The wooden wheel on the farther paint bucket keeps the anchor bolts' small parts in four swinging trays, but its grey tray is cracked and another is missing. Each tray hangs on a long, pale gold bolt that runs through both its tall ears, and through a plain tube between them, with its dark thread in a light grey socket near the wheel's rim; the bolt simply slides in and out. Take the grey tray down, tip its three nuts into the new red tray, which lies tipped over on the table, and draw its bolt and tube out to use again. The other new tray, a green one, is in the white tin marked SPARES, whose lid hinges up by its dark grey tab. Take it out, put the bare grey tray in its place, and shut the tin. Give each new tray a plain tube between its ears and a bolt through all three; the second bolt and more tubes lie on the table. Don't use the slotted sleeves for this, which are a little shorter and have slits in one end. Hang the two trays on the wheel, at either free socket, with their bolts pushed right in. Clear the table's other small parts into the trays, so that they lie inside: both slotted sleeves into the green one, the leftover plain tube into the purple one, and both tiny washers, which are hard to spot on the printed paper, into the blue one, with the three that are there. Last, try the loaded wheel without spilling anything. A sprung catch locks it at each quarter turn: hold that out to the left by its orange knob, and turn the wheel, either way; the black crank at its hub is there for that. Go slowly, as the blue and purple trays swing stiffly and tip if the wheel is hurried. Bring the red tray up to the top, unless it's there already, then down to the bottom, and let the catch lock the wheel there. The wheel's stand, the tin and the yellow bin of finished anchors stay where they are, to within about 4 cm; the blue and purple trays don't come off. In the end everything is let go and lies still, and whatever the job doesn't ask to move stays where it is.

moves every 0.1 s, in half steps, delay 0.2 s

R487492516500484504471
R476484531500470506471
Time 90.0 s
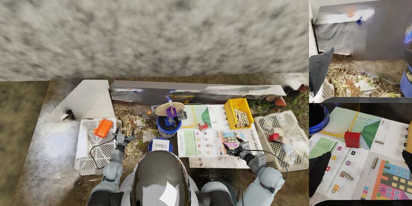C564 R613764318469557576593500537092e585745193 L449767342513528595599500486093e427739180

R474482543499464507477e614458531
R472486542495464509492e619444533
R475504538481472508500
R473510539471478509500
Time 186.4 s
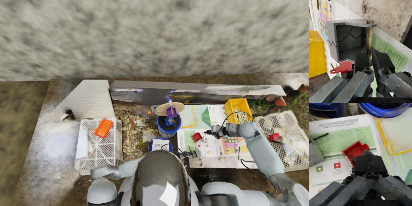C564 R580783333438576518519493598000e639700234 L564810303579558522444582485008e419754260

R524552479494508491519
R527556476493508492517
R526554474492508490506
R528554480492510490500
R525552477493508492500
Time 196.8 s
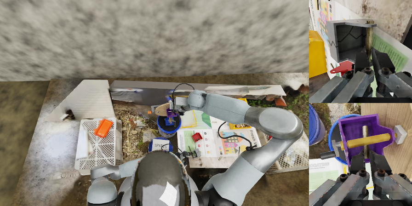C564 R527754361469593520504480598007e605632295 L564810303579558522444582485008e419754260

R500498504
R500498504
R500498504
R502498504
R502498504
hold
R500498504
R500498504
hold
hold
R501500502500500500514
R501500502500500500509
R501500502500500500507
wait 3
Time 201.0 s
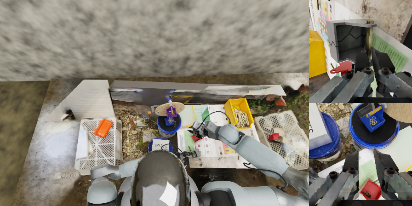C564 R549762331447577535550495586019e641678235 L564810303579558522444582485008e419754260

R510516455498522520500
R512516456499520518500e464520400
R514518449500522522500e454506387
R513522452496518517500
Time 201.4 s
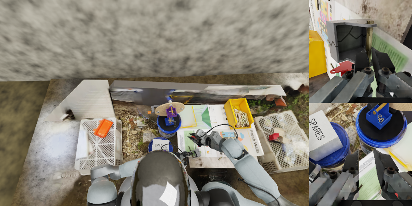C564 R550765324443570543561503579019e635700212 L564810303579558522444582485008e419754260

R516522455498520516500
R516520448500524522500
R513522453497520519500e451490423
R517524456498520516500e451486433
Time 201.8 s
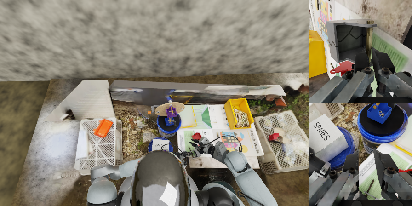C564 R553769314440562550571512570019e626701193 L564810303579558522444582485008e419754260

R521530450498524520500
R519532456496520517500
R519536462496520517500
R518542458498524520500
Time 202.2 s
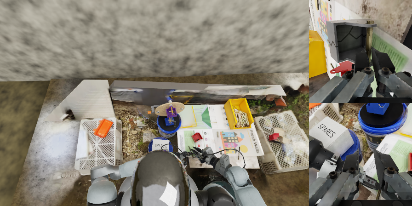C564 R556774305440555558578523559019e614700178 L564810303579558522444582485008e419754260

R516542461496520517500
R518546469496518517500
R519552473498522520500
R519556473497520519500e452528478
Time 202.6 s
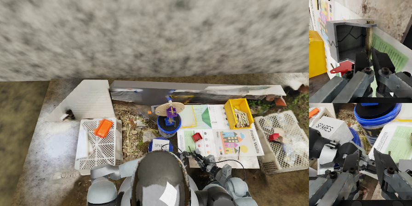C564 R559782298442547566581534547019e604700170 L564810303579558522444582485008e419754260

R515558479496520517500e455536484
R518560486499520518500
R515562483499520518500
R513542488497512510500
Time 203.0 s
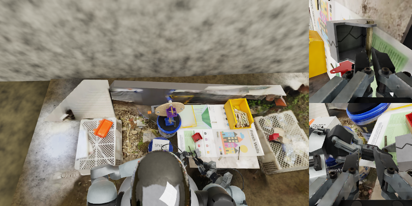C564 R562793293446540574582546535019e597705167 L564810303579558522444582485008e419754260

R508534493499510507500
R509530496499510509500
R508532493497510510500
R509526494499508507500
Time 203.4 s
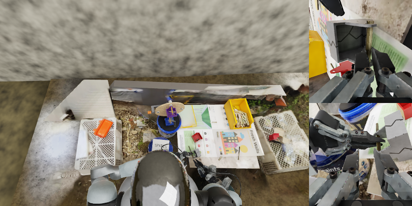C564 R564801290449538577581552528019e593710167 L564810303579558522444582485008e419754260

R506520498500508506500
R504518498500506504500
R504514498500504504500
R504510500502504504500
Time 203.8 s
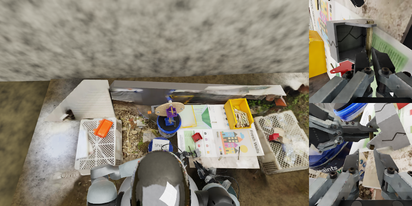C564 R565806289451536579580555524019e590714167 L564810303579558522444582485008e419754260

R504510498e482512499
R502510499499504503500
R504510500499506503500
R505506502
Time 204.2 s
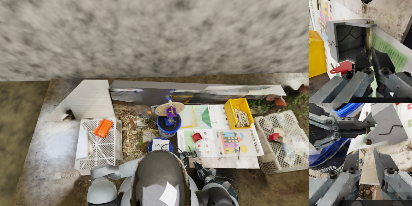C564 R565807288452535580579557523019e589715167 L564810303579558522444582485008e419754260

R503502503
R502498504
R502498504
R502498504
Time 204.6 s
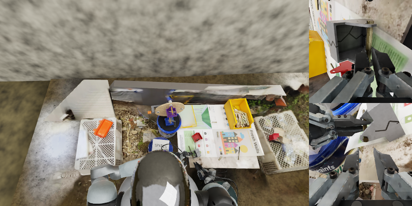C564 R566808288453535581579558521019e587716167 L564810303579558522444582485008e419754260

R502498504
R502498504
R502498504
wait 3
R497500510501500497500
R494500517502500495500
R490500519502498495500
R492498512
R495500509501500497500
R495500509
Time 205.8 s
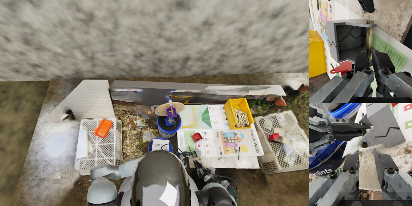C564 R566808291454535582581555521019e587718167 L564810303579558522444582485008e419754260

R493500509
R491500510
R491500510
R494500507
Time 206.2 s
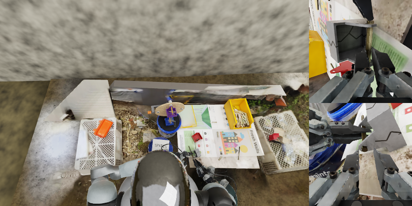C564 R565809293455536582581554521019e586718168 L564810303579558522444582485008e419754260

R496500502
hold
hold
hold
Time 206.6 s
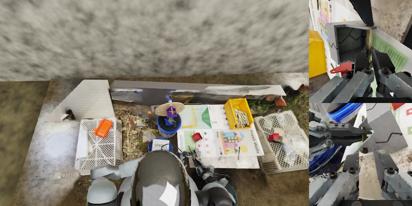C564 R565809294455535582581554521019e586719168 L564810303579558522444582485008e419754260

hold
R497500499500498500481
R498500501500498500481
R498500501500500500487
R500500500500500500492
R499500498500500500492
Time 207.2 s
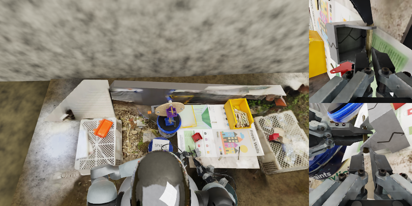C564 R564809294454536582581554522009e587719168 L564810303579558522444582485008e419754260

R499500498500500500492
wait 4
R503500490
R505500481
R510502466
R511502459
R513502453
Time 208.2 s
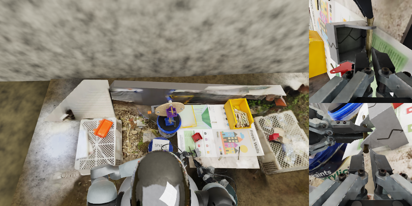C564 R565808291454535582581554522009e586717167 L564810303579558521444582485008e419754260

R513502453
R513502453
R514502455
R515504457
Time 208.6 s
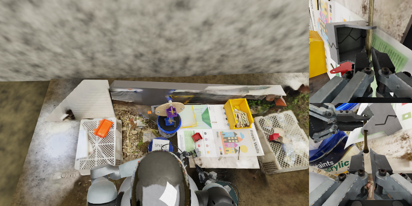C564 R567808283454535582581554522009e586713165 L564810303579558521444582485008e419754260

R513504464
R512504471
R508502484e511488500
R509502485e513488499
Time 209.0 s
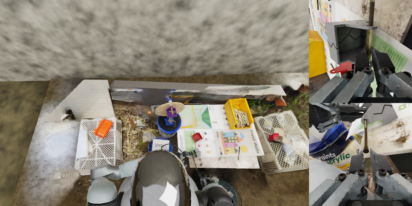C564 R569808275454535581581554522009e585710163 L564810303579558522444582485008e419754260

R507502484
R507504484
R507502486
R508502488
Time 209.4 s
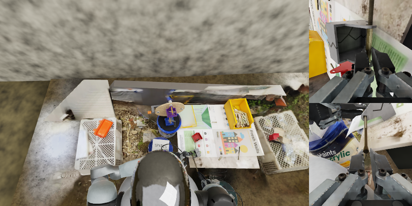C564 R570808273454535582581554522009e586708162 L564810303579558522444582485008e419754260

R508502488
R509500490
R508500493
R505502496
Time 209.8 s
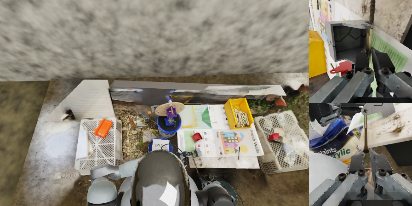C564 R571809270454535581581555522009e586707162 L564810303579558522444582485008e419754260

hold
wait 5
R532496500500498500492 L493496499
R561494497 L483494496
R578498496499496498492 L478492494
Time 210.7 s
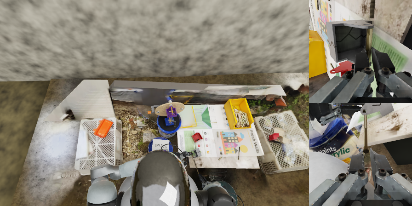C564 R572808269454535581580555522009e588707163 L564810303579558522444582486008e418754259

R567500501500494500492 L475490491
R564498508 L472484490
R547496520500496500492 L473460492500502500493
R533496528498494501492 L477438492500506500493
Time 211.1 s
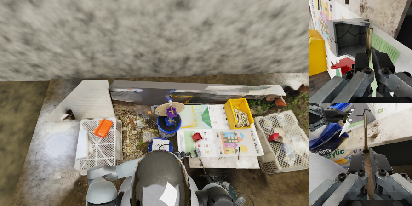C564 R586807270451534580580555525009e594707166 L559808302579558522444582486008e414752259

R516496524 L488444498501506497493
R508494540500496500492e511520515 L491448506501506497493
R501494556501494502492e514528523 L489446505499508498493
R502486579503492501492 L496454517
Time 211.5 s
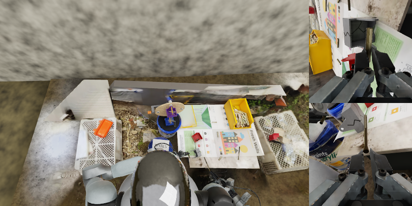C564 R590807274449535579579556526009e599709169 L556799301579558519444582487008e410750260

R498486581503492501492 L504478520
R494488576501492502492 L507494517500502500493
R492490575502492504492 L515504531
R494488576501492502492 L522516543500502500493
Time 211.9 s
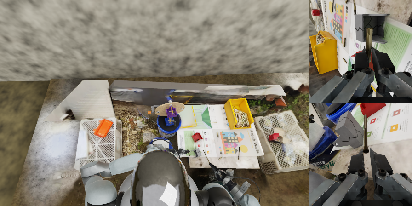C564 R590805289445534576576557530009e604715176 L556792304581557517444582489008e410748263

R495490573501494502492 L526522548
R498494544e507522523 L525528557
R500498515e497514508 L531530559501502502493
R501504497 L529530560
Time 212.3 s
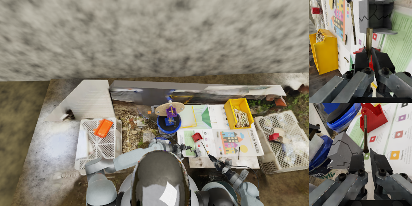C564 R590803301441532574574558534009e608719182 L561795312581557516444582490008e415749268

L520522544
L515522537
L517518532
L515516533
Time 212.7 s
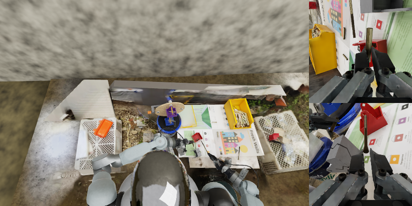C564 R590803302441532574574558534009e607720183 L566800322581557515444582491008e423750274

L511514526
L508512520
L507508517
L508506514
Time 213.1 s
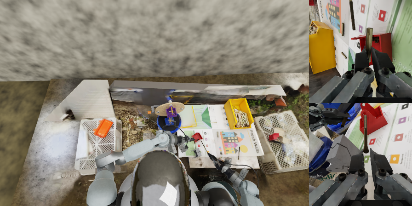C564 R590803302441532574574558534009e607720183 L569802327581557515444582491008e427750276

L506506510
L504504509
L504504509e503490518
L506504510e503488523
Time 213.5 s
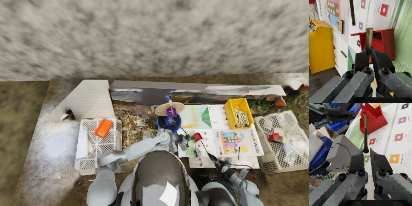C564 R590803302441533574574558534009e607720183 L570804329580557515443582490008e429749278

L503506507
L501506502
hold
hold
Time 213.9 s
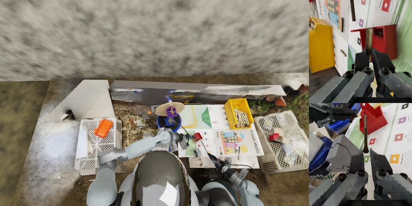C564 R590803302441533574574558534009e607720183 L571804331580557516444582490008e430748280

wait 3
R498498505500496500492 L510502504498502501493
R497498508 L519502510
R499498507 L515502511
R495500504497496499492 L510504509
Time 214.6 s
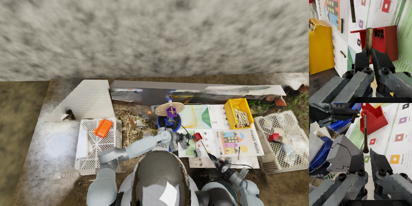C564 R590803303440532573574558535009e608720184 L573804332581557514444582490008e431748281

R496500506497494499492 L509504507
R497498508 L509500505e507490517
R495500504 L505502507e502490516
L501502513
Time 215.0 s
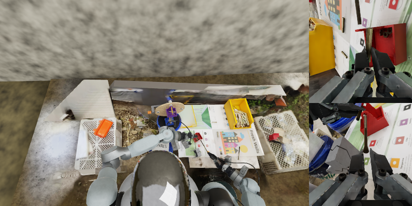C564 R589802304438533571573558536009e609720185 L576804333581557514444582490008e434748283

L502502510
L502500506499492498493
L502500506499484498493
L504500498500484500493e498506490
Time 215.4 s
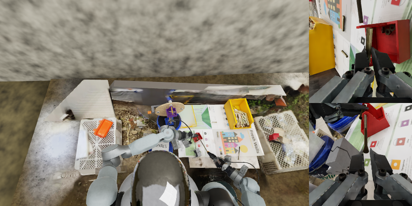C564 R589802304438533571573558536009e609720186 L576804335580557516444582489008e435747284

L504498498500484500493e500504494
L504498498500484500493
L501502497498484501493
L505500496500486500493
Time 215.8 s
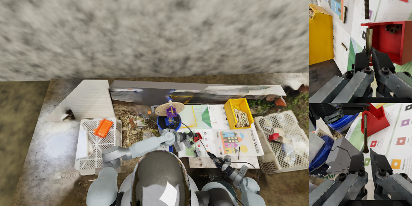C564 R589803304438533571573558536009e610720186 L576805336578557526446582482008e435748282

L504496498499484498493
L501498497499490498493
Le499498503
Le499496507
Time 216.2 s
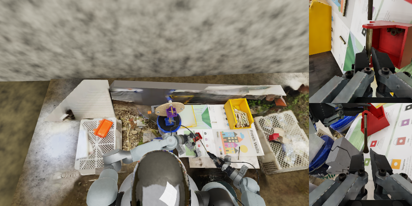C564 R589803304438533571573558536009e610720186 L577805335575557533448582477008e436750279

hold
hold
hold
L498500501501502502493
